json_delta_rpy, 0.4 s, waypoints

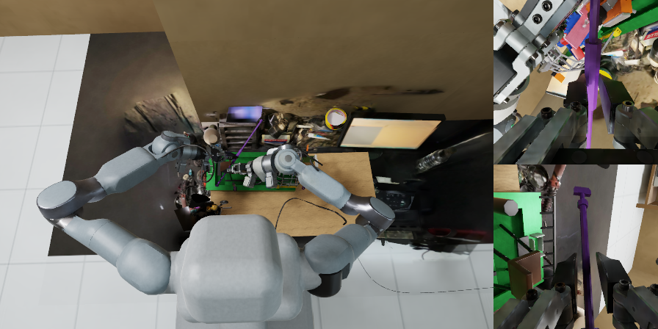R 366 67 360, 5 83 -55, -9 56 83, 18. L 421 22 402, 6 -82 -57, 73 42 -54, 11. Camera 60 -28 1460, 29 0 -96, -3 -100 -1

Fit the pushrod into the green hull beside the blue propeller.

{"right": {"position": {"x": 0.5, "y": -0.6, "z": -0.8}, "rotation": {"roll": 0.0, "pitch": 0.1, "yaw": 0.3}, "grip": 0.00}, "left": {"position": {"x": 0.1, "y": 0.1, "z": 0.1}, "grip": 0.00}}
